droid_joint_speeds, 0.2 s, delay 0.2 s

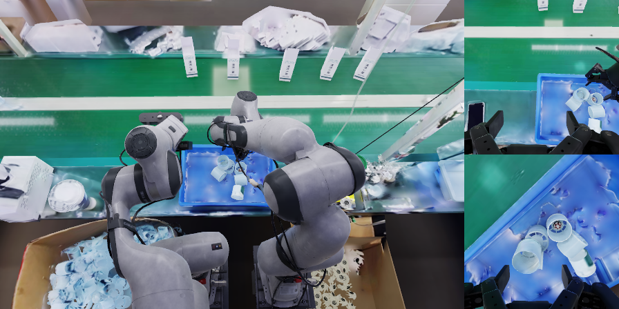R joints 8 5 12 -136 14 135 51, 441 29 161, -13 15 -98, -67 -75 -2, 77. L joints 9 -63 4 -162 -2 127 11, 347 234 409, 47 2 -88, 2 -100 -1, 89. Camera -107 46 1220, 46 -2 -89, -2 -100 1

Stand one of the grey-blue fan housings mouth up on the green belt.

[0.02, 0.11, 0.00, 0.09, 0.01, -0.03, 0.08, 0.14, 0.00, 0.00, 0.00, 0.00, 0.00, 0.00, 0.00, 0.00]
